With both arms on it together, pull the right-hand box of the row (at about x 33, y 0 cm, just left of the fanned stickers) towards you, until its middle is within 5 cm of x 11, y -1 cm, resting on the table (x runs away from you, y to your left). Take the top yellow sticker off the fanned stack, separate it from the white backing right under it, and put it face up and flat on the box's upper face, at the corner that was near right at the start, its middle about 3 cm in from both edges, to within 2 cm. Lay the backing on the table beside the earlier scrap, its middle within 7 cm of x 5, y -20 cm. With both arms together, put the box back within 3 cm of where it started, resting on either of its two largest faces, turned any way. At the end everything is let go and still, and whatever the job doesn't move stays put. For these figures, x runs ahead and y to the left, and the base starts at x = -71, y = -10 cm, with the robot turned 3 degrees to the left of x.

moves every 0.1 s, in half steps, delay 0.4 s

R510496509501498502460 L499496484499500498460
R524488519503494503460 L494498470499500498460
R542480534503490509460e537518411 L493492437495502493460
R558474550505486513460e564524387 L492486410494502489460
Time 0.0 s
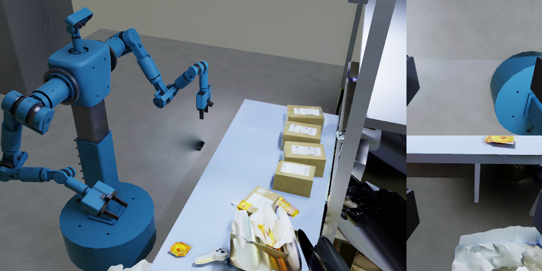C534 R415819569588537469467500406072e277800613 L502816761501600499469499405072e452791784 E500537

R575464565504480518472 L488482388494502489471
R587460574505478520487 L488478373494504487487
R593452573507478519500e685526423 L486476367491504486500
R595452579509478520500e705506426 L486478367491504486500
R598450580507476519500e707484437 L487478371493504486500e499482448
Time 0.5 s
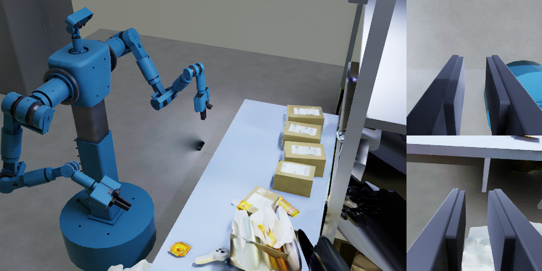C534 R423817577584549477474499403007e289804597 L501812744509599495468498405007e450790775 E500537

R597452578505476520500 L486478369494504487500e505476454
R595452579507478521500 L489478372495504487500
R595452584509478520500 L487478371495504485500
R594452582509478520500e659424496 L486478369493504486500e508464455
R590454581509478520500e644412494 L487478371493502486500e519456462
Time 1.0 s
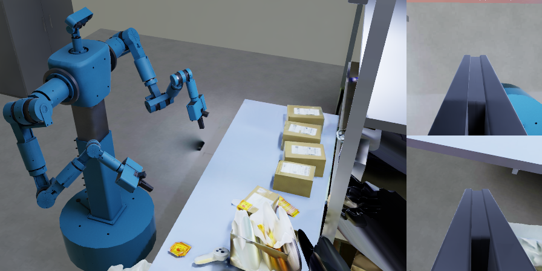C534 R446810597573568497494502400000e337806579 L499805708524596486465495406000e448786756 E500537

R575462565507480519500 L491482389495502487500
R563468561505484515500 L489486400496504489500
R547474543503490509500 L493492431495502493500e514466478
R531478529502492506500e540454488 L494498458e524470496
R515488518e519472483 L501500485
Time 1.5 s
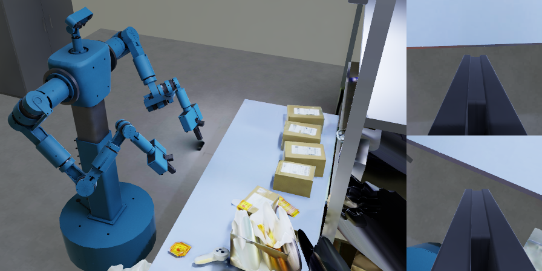C534 R469801617554582516513511401000e379790580 L497797672538590479462495408000e450776743 E500537

R505492502 L498504501
R502494506 L498508505
R503496508 L499508504
R502496506 L499508504
R502494506 L498508505
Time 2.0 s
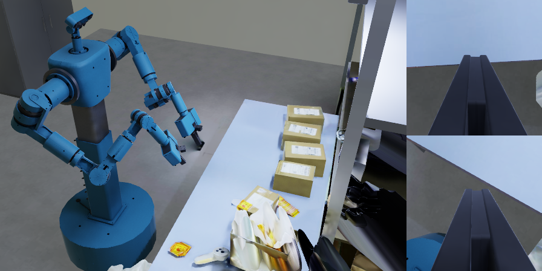C534 R478797625546586522520514403000e393779581 L496794658542587476460494408000e451769737 E500537

R501496504 L499506503
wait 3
B505500501
B510501502
B515501502
B518502502
B519502501
B520502501
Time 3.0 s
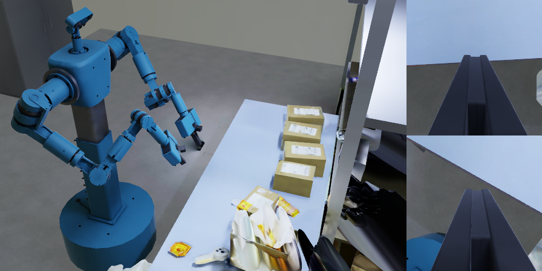C534 R478796625546586522520514403000e393779581 L496794658542588476460494408000e452769737 E500537

B520502502
B520502502
B520502502
B519502502
B519502502
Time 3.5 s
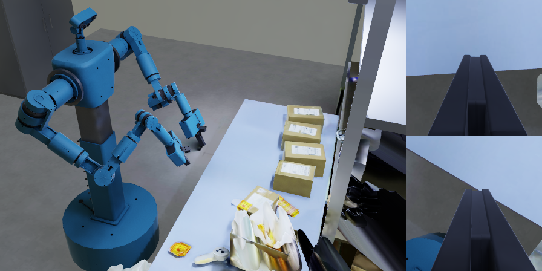C534 R483796624546586522520514403000e398779580 L501794657542588476460494408000e456769736 E500537

B519502502
B520502502
B520502502
B520503502
B520503502
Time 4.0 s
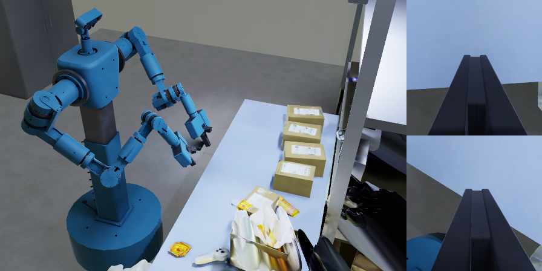C534 R490796623546586522520515403000e405779578 L507794656542588477461494408000e462769735 E500537

B519503502
B519502501
B519502502
B520502502
B520502502
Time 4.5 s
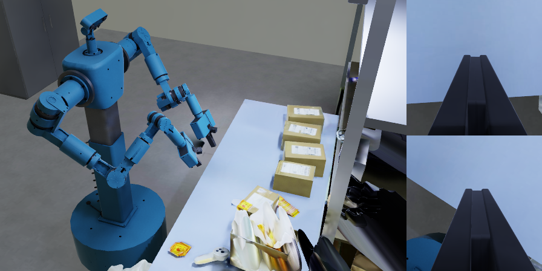C534 R496796622546586523521515403000e411779577 L514794655542588477461494408000e468769734 E500537

B520502502
B520502502
B519502502
B519502502
B519502502
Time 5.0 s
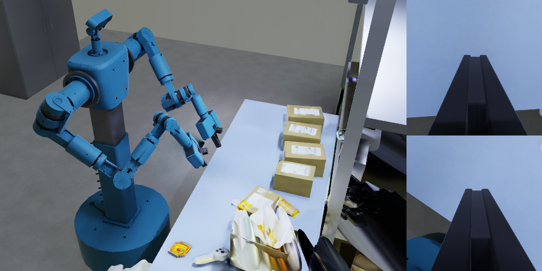C534 R503796621546586523521515403000e418779576 L520794654542588477462494408000e474769733 E500537

B520502501
B520502501
B520502502
B520502502
B519502502
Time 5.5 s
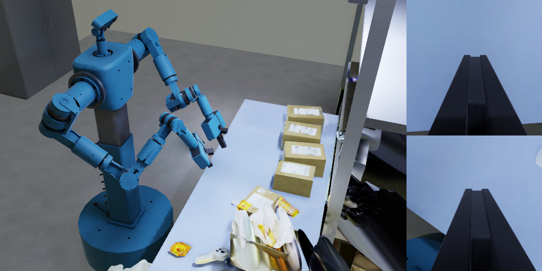C534 R509796620546586523522515403000e424779574 L526794653542588477462494408000e480769731 E500537

B519503502
B519503502
B520503502
B520502502
B520502502
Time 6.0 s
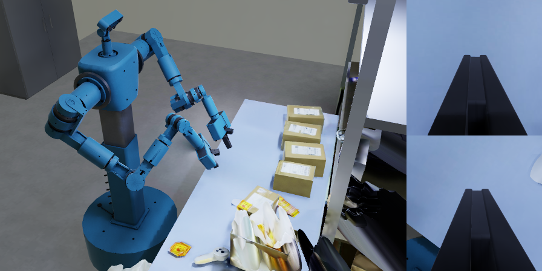C534 R516796619545586523522515404000e432779573 L533794652542588477463494407000e487769730 E500537

B520502502
B520502501
B519502502
B519502502
B519502502
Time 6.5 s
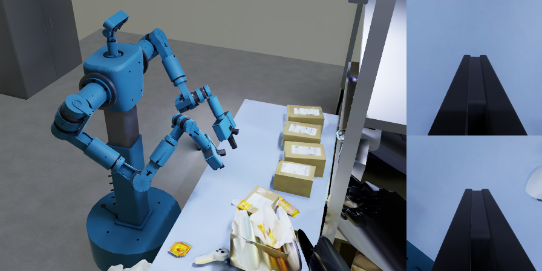C534 R523796618545586523522515404000e439779572 L539794652542588478463494407000e493769729 E500537

B519502502
B520502502
B520502502
B520502502
B520502502
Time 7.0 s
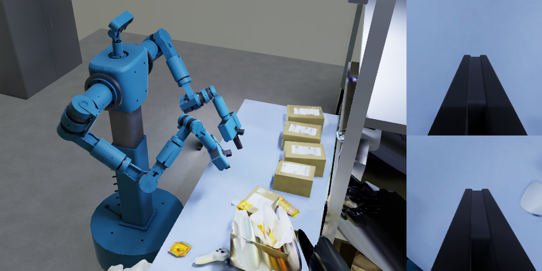C534 R529796617545586524523515404000e445779570 L546794651543588478463494407000e499769728 E500537

B520502502
B520502501
B519502501
B519502502
B519503502
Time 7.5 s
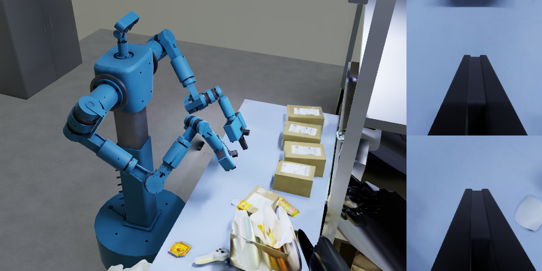C534 R536796616545586524523515404000e452779569 L552794650543588478464494407000e505769727 E500537

B520503502
B520503502
B520502502
B520502502
B519502502
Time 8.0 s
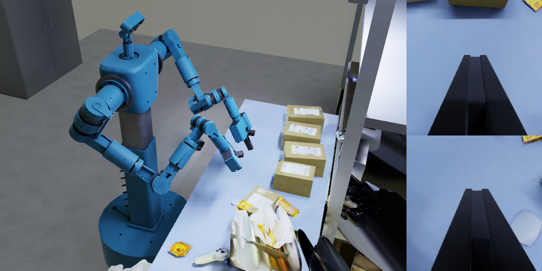C534 R542796616545586524524515404000e459779568 L558794649543588478464494407000e511769726 E500537

B519502502
B519502502
B520502502
B520502501
B520502502
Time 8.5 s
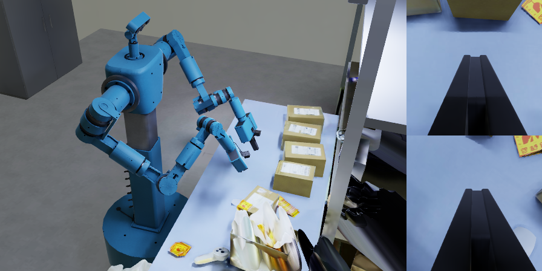C534 R548796615545586524524515404000e465779567 L564794649543588478465494407000e516769725 E500537

B520502502
B520502502
B519502502
B519502502
B519502502
